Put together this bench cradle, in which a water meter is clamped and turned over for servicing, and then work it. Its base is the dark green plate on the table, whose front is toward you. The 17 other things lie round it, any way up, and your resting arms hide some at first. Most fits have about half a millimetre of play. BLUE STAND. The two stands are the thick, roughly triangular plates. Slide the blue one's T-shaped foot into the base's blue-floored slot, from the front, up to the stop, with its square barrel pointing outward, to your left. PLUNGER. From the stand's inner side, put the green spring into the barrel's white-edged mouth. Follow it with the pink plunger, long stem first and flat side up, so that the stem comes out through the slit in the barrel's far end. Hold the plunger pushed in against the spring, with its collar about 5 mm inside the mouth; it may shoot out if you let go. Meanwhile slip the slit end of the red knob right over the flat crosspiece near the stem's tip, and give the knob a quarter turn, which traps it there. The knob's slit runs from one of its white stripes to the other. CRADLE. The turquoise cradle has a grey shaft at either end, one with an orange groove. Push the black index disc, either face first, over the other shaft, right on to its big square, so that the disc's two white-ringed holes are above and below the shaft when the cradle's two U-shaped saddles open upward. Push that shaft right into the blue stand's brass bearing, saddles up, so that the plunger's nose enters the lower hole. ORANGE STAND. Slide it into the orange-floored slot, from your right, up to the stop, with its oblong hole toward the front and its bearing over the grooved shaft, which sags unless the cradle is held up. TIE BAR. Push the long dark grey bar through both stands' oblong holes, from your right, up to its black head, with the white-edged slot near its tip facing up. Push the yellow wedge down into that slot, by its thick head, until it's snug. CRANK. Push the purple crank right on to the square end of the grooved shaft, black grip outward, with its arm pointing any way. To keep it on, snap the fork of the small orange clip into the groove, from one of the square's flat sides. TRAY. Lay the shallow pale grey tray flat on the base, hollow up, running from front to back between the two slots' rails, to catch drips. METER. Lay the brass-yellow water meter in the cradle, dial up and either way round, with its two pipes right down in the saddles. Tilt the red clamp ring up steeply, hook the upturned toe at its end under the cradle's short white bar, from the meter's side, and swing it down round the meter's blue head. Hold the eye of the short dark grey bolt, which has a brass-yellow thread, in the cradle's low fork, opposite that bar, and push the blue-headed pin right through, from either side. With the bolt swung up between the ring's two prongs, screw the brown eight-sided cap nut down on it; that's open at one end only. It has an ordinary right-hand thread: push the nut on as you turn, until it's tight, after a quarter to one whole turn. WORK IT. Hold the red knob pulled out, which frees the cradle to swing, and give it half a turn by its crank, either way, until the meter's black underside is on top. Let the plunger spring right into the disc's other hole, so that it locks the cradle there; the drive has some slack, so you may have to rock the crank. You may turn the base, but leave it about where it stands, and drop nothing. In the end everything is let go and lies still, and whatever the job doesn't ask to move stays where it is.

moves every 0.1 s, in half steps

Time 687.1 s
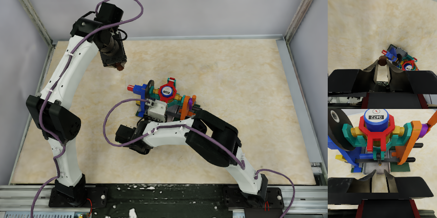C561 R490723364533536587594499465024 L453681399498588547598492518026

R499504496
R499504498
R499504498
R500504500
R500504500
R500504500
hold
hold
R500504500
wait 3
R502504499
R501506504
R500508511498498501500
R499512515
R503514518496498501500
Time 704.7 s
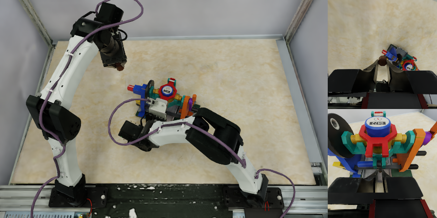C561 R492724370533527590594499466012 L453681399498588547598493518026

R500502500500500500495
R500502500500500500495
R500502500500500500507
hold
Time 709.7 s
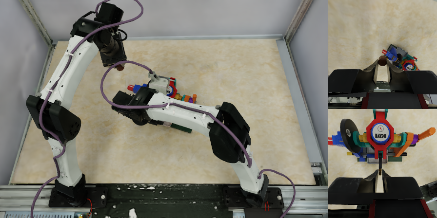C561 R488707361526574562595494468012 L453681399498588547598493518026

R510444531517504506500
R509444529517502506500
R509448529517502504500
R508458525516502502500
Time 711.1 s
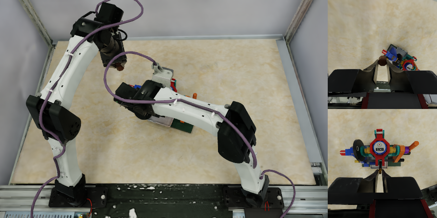C561 R491699366525568569594499466011 L453681399498588547598493518026

R496512495
R495510493
R497510493
R498510494
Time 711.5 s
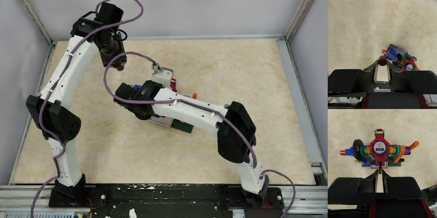C561 R491699366526568569594499466011 L453681399498588547598493518026

R498510494
R498508494
R498506494
R498506494
R499506498491498499500
R500504500486496501500
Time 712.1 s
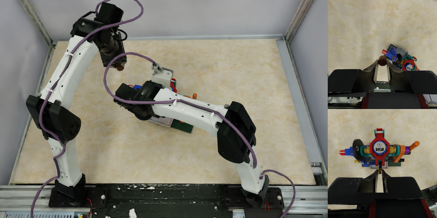C561 R490700366525568569594499466011 L453681399498588547598493518026

R501502504484496502500
R503500507482498503500
R501498508482498505500
R502496510484498504500
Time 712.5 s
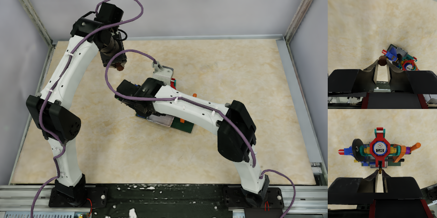C561 R491700366524571566594498467011 L453681399498588547598493518026

R502496512486498503500
R503494514486500503500
R505494518489500504500
R505492519489500504500
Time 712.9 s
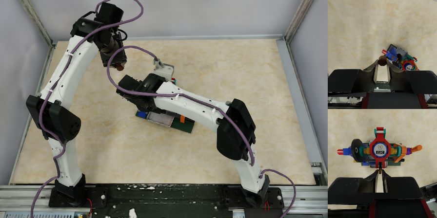C561 R491700368523575562595498468011 L453681399498588547598493518026

R506492521493500505500
R505490524493500505500
R506490528
R505488530
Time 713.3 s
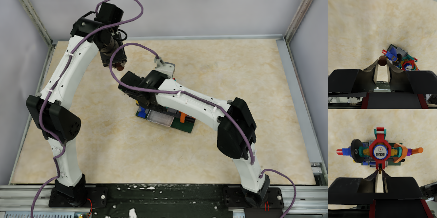C561 R491700368521577560595498469011 L453681399498588547598493518026

R509490533501504502500
R509490535503506501500
R510490532503506503500
R510490531503506501500
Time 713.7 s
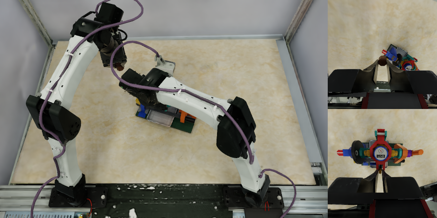C561 R491700369521578559595498469011 L453681399498588547598493518026

R509492529504506500500
R508492527504506500500
R508492527504506500500
R510492526504506500500
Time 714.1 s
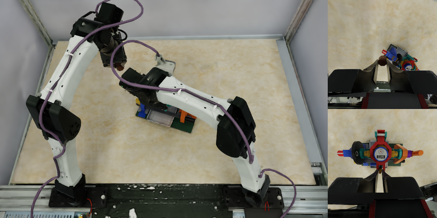C561 R491700370521578559595498469012 L453681399498588547598493518026

R509492524504504500500
R506494517
R504494509
R500494504
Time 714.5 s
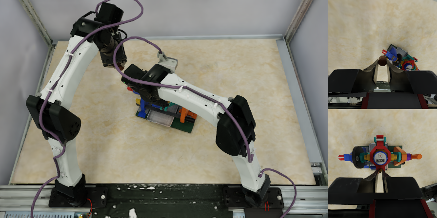C561 R493700373522578559594499467012 L453681399498588547598493518026

R498494501
R498494501
R500496500
R500496500
R500496500
R500496500
R500496500
R501496502
R501496502
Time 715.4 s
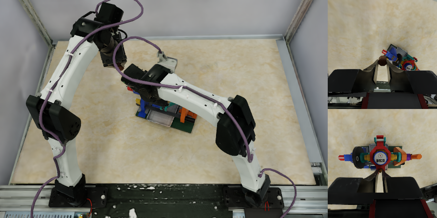C561 R493700373522577560594498467011 L453681399498588547598493518026

hold
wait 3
R500498500501500502516
R500498500501500502516
R499500496498500501513
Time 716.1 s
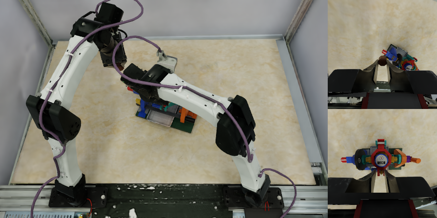C561 R493699375523575562594500466026 L453681399498588547598493518026

R500504489494498500500
R501506487492498501500
R501506487492498501500
R501506487492498501500
R501506487492498501500
R501504487492498501500
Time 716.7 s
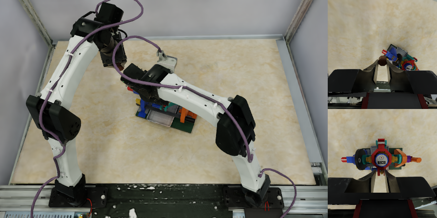C561 R492699374522576562594500466027 L453681399498588547598493518026

R506490483493500498500
R509476479492500497500
R507462478497502497500
R500454478500504500500
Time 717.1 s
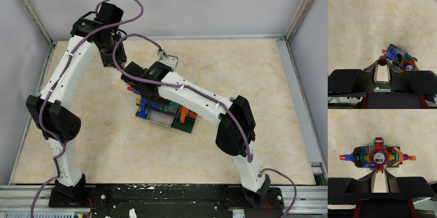C561 R494696372523577559594497467027 L453681399498588547598493518026

R493462466
R488472458500506500500
R487480456502506499500
R490488469502506499500
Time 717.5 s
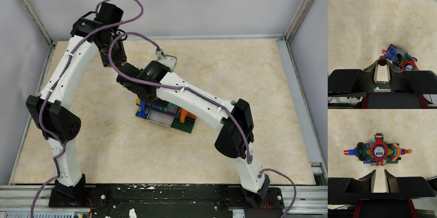C561 R492691367522578559594498467027 L453681399498588547598493518026

R491494478502506499500
R490492487
R487492488504504500500
R484496487
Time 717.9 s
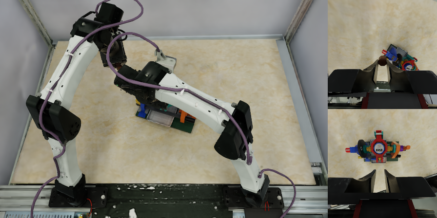C561 R491688364521578559594500466027 L453681399498588547598493518026

R482502488503500497500
R483502489
R484502491504500499500
R488508496
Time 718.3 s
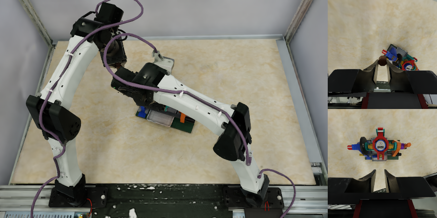C561 R489686362520578559595500468027 L453681399498588547598493518026

R491512499
R494512502503504497500
R494512502503504497500
R494512502503504497500
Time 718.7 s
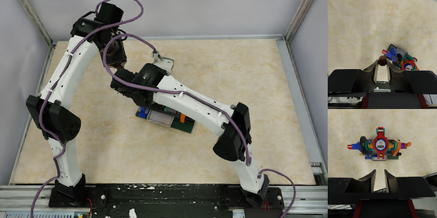C561 R489686361520578559595500468027 L453681399498588547598493518026

R493512503
R493510503
R495506504
R500500504
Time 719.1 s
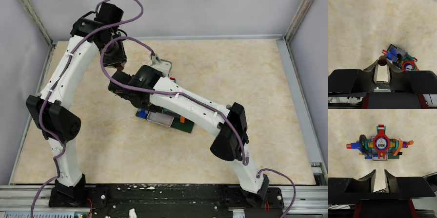C561 R488688361521578559594499467027 L453681399498588547598493518026

R504496505
R504494505
R503496503
R501496502
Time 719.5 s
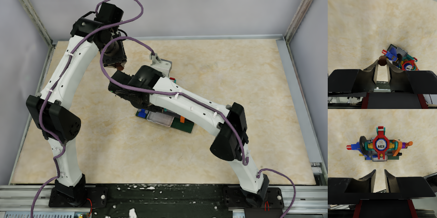C561 R488688362522577560594499466027 L453681399498588547598493518026

hold
hold
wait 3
R497500497501492497500
R492500495503486497500
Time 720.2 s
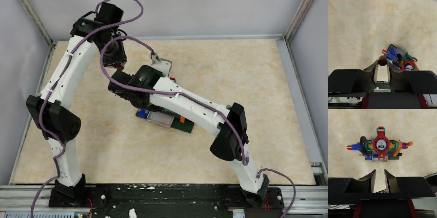C561 R488688362522577560594499467027 L453681399498588547598493518026

R491504493504482494500
R492506490504480494500
R492502490504480494500
R493492494506482498500
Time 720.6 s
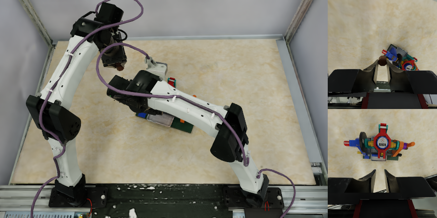C561 R487691360521576561596494474027 L453681399498588547598493518026

R492488497506484500500
R494490496506484500500
R494492496506482498500
R494494496506482498500
